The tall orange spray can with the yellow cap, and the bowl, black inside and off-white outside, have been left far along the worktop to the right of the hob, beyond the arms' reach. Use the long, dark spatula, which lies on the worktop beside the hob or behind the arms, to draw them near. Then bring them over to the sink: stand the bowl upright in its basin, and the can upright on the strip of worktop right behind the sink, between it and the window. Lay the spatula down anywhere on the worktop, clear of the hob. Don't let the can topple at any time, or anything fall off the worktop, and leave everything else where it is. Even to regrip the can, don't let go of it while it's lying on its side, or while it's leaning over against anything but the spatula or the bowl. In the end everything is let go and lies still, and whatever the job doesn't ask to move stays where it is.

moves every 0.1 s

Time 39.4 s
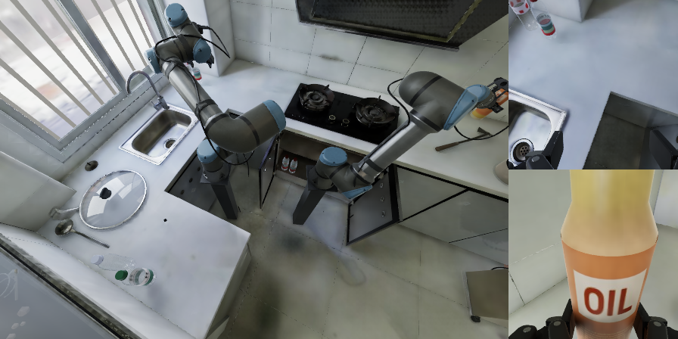C559 R797674449586543527530500405057 L428641491502587549600502493087

R500503500
R500501500
hold
R496502510499498500490
R482506538497490501490
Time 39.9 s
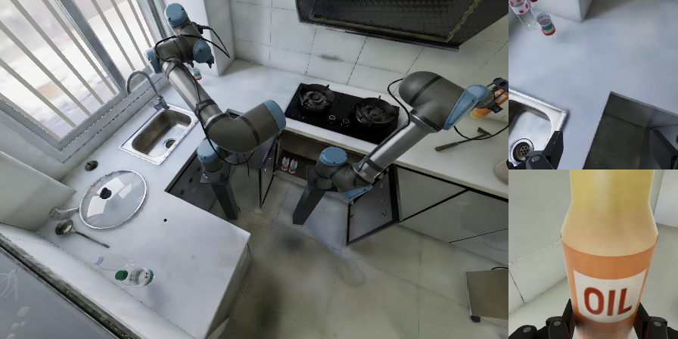C559 R796675451586543528532500405057 L428641491502587549600502493087

R458513578494479503490
R428518617491467505490
R444513585494476504490
R423514599493470503490
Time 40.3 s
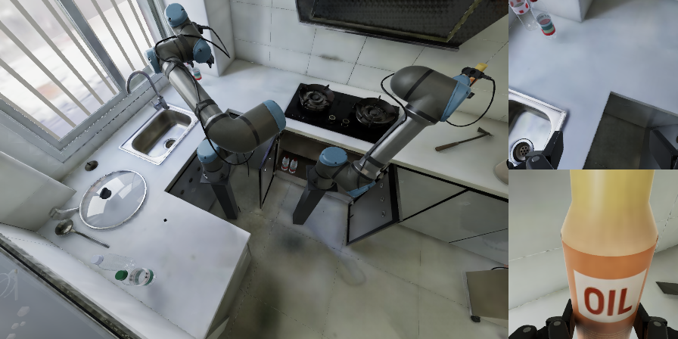C559 R776680483571550550560494420057 L428641491502587549600502493087

R390518615492461503490
R398516605492464503490
R377516599493461503490
R342516599493453503490
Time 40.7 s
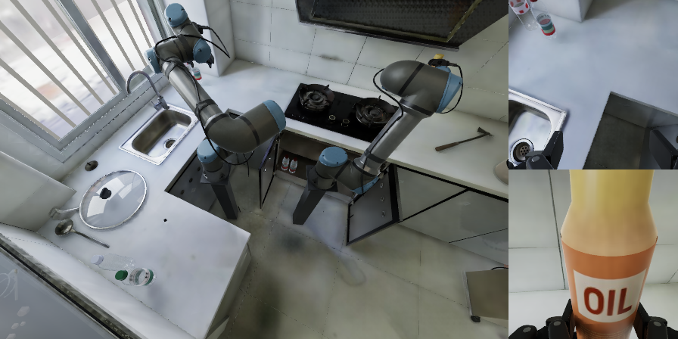C559 R736686521540558571590491457057 L428641491502587549600502493087

R355514589495458503490
R343511568496456502490
R316509554498450503490
R332508546498455503490
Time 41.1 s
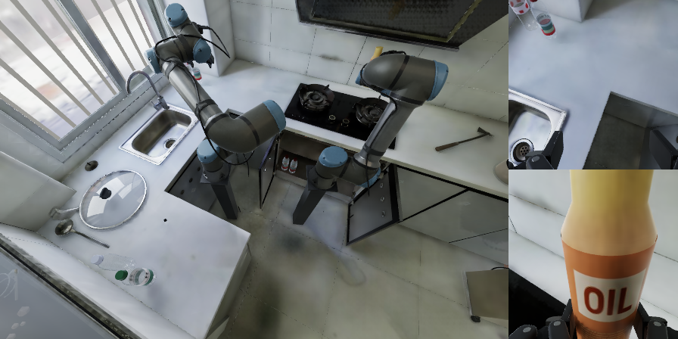C559 R672690548490562577598494518057 L428641491502587549600502493087

R334503522500457504490
R322499501502453505490
R339498500502458505490
R355494480503461506490
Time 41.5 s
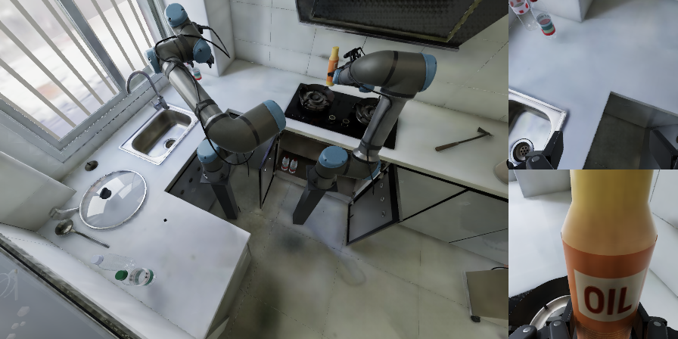C559 R616690551450559563577498564057 L428641491502587549600502493087

R356491465503461507490
R370491467503464507490
R394488460503470508490
R403488454503471508490
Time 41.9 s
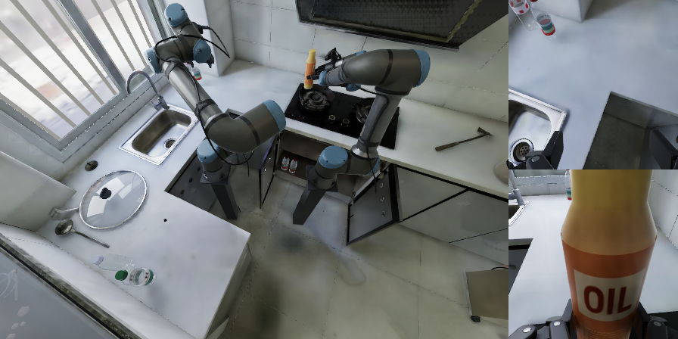C559 R573687538423552537544501590057 L428641491502587549600502493087

R383484439504465511490
R419486451503475509490
R453491468502485506490
R480495486501494502490
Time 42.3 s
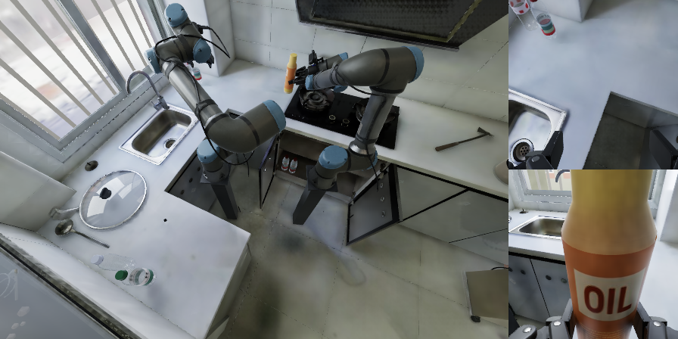C559 R545683522411543514516500599057 L428641491502587549600502493087

R495499496
hold
hold
hold
L505501507501503499500
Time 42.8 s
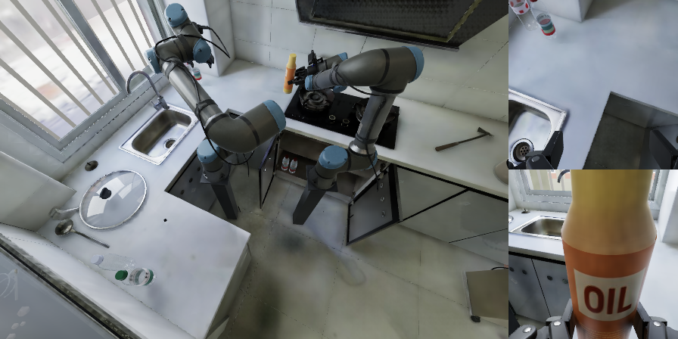C559 R544682522411543514516500599057 L428641491502587549600502493087

L519505526504511497500
L542511550508523494500
L570518569512534491500
L599522574516542488500
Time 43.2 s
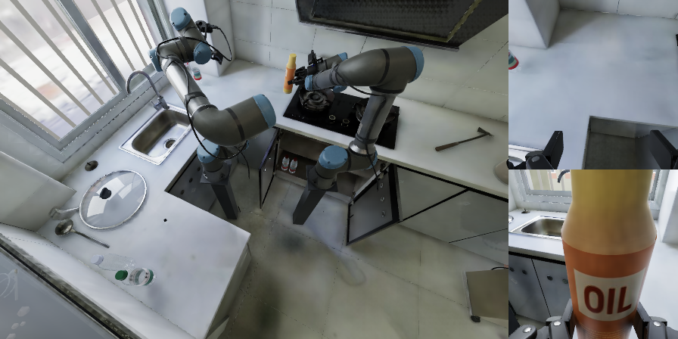C559 R544682522411543514515500599057 L445645509524580554593496464087

L624526566518547485500
L641527547518549484500
L648528523518548483500
L643526499516544483500
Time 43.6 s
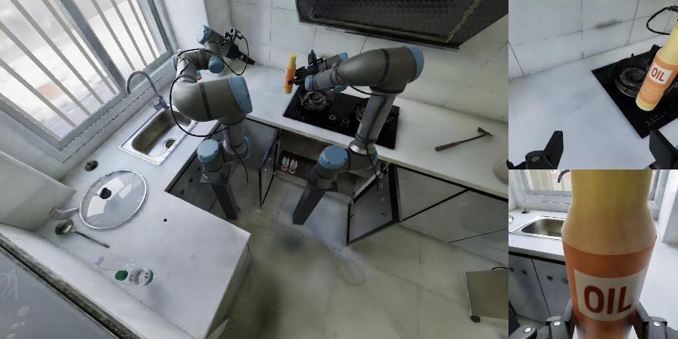C559 R544682522411543514515500599057 L495655525569559542555495417087

L624524481514538483500
L596518474510529486500
L559512479506518491500
L526505489502508496500
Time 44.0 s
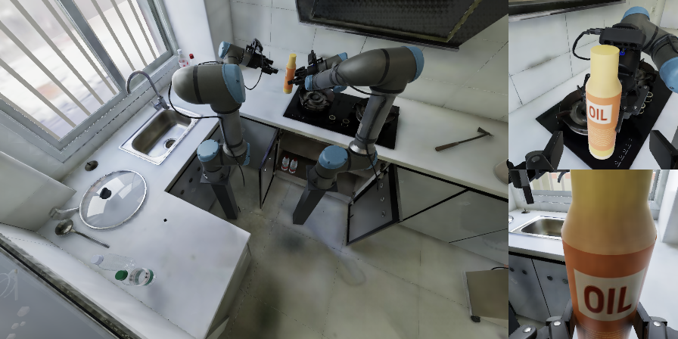C559 R544682522411543514515500599057 L526660517588543521524500403087

L506502497
hold
hold
hold
L506502502
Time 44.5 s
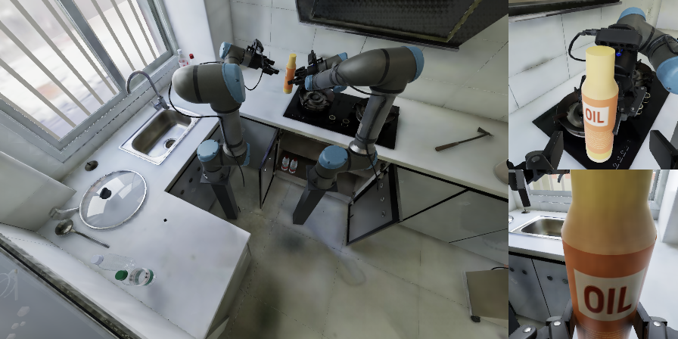C559 R544682522411543514515500599057 L527661517588542521523500403087

L522507508
L542512514500500501500
L557515516
L558515513
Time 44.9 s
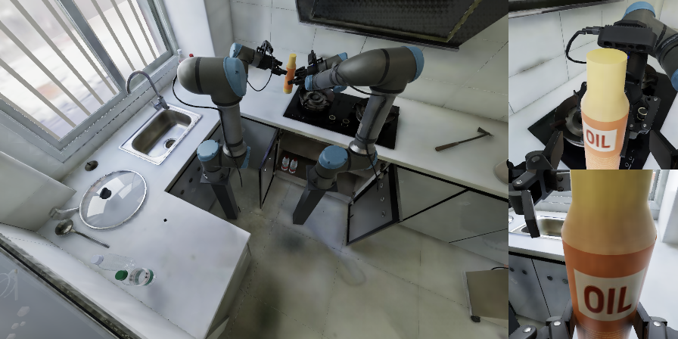C559 R544682522411543514515500599057 L542665521588543520523500403087

L544511507500500499500
L522505503
L506500501
hold
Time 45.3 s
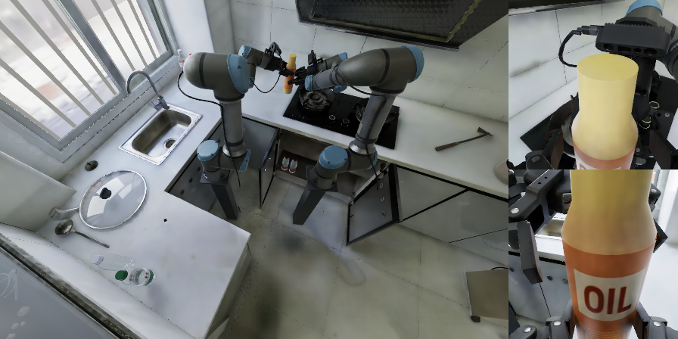C559 R544682522411543514515500599057 L550667522588542520523499403087

hold
hold
L500500501500500500460
L500500500500500500460
L500500500500500500460
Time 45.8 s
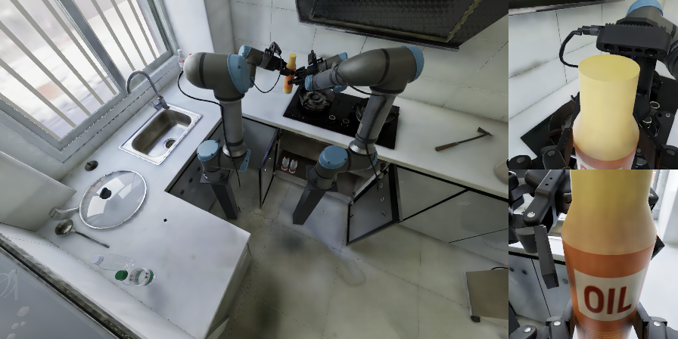C559 R544682522411543514515500599057 L550667522588542521523500403064

L500499500501500500460
L501500499500500500460
L501499499500500500460
L501500499500500500460
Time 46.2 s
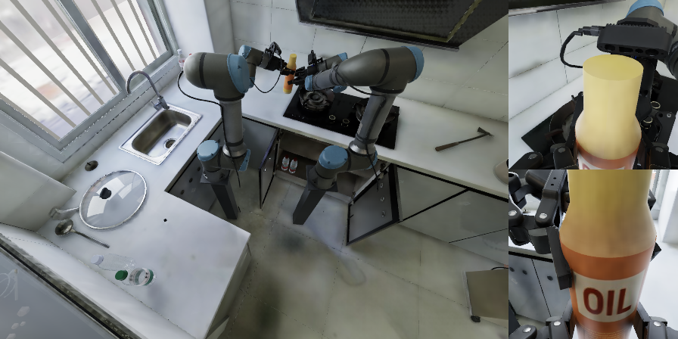C559 R544683522411542514515500599057 L550667523588542521523500403057

hold
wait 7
R500499501500500500530
R500499501500500500530
R500499501500500500530
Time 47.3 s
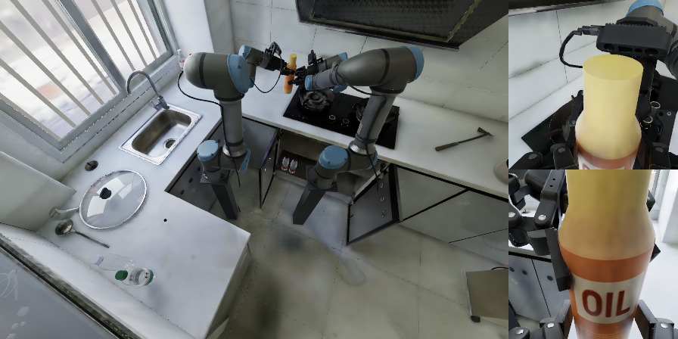C559 R544682522411542514515500599071 L550667522588542521523500403057

R500500500500500500522
R500500500500500500510
hold
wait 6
R514490498
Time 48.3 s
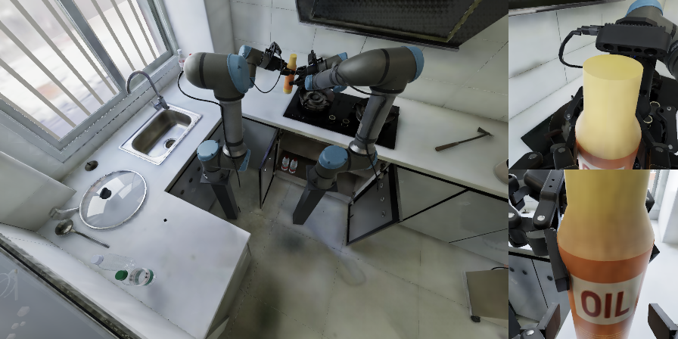C559 R544682522411542514515500599087 L550667522588542521523500403057

R528480496
R540470495
R539470494500501500500
R537470490499507497500
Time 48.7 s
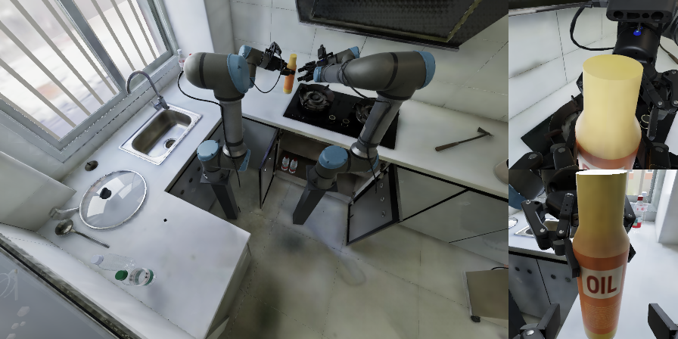C559 R557673520411543514516501599087 L550667522588542521523500403057

R535471486499512494500
R533472483498518491500
R533473482498519490500
R521483488498513494500
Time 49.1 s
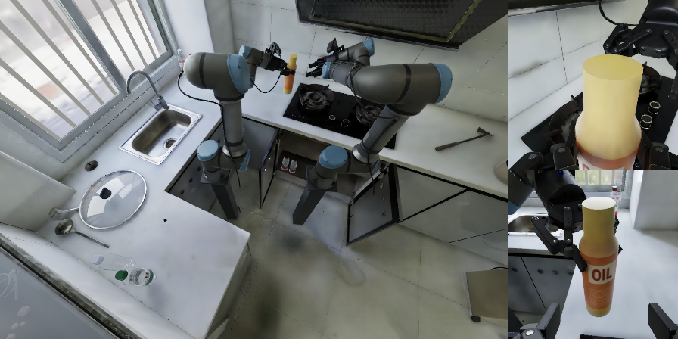C559 R568663514420552530536500593087 L550667522588542521523500403057

R510492494499506497500
hold
hold
L496500503500499500490
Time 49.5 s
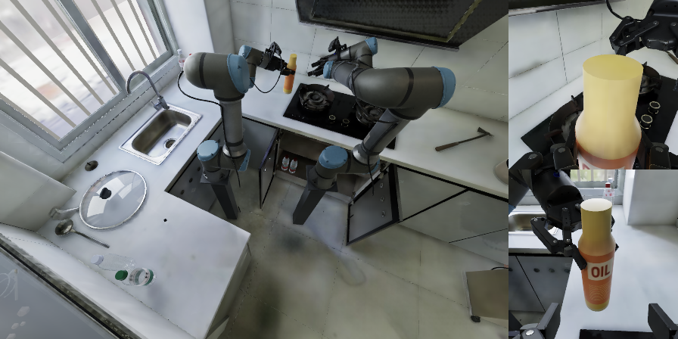C559 R569663513422553532538501592087 L550667522588542521523500403057

L484502512500496500490
L465506525500491501490
L444510538500485501490
L424513547500480502490
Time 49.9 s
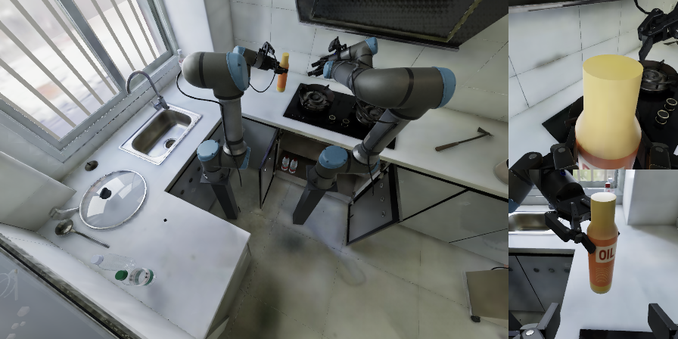C559 R569663513422553532538501592087 L537669532585543531535500406057

L405515553499476502490
L386517553499473502490
L369518550499469502490
L353519542499466502490
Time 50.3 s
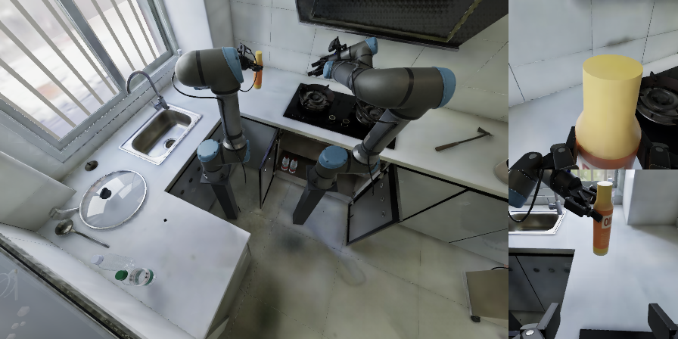C559 R569663513422553532538501592087 L495676550568545558565500424057

L341519531499463502490
L394513516499476501490
L390512505500474501490
L373513494500470500490
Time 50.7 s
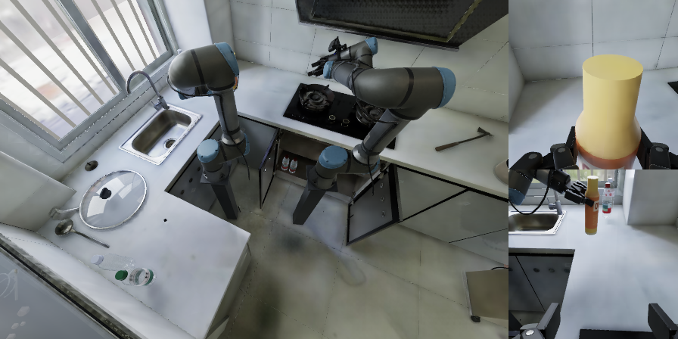C559 R569663513422553532538501592087 L451681556543547577587501451057

L384512494500473500490
L386511482499473500490
L376511467500469501490
L386511469500471501490
